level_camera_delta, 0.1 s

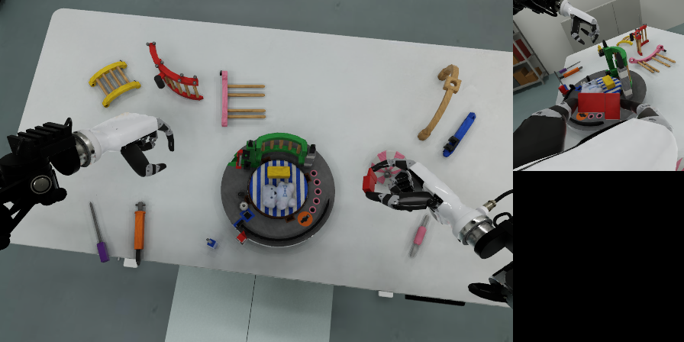R 195 662 181, -96 16 22, 26 32 91, 45, tips -26 127 204, -31 187 214, -39 127 163, -60 130 156, -82 134 150. L -177 684 235, 60 75 -30, 28 15 95, 31, tips 28 114 189, 30 180 200, 37 127 148, 58 132 142, 80 136 135. Camera 773, -1 96 29, 100 1 0

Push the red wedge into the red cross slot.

R467483500490506525455t500500500i500500500m500500500 L500500500500500500504i500499500m500500500
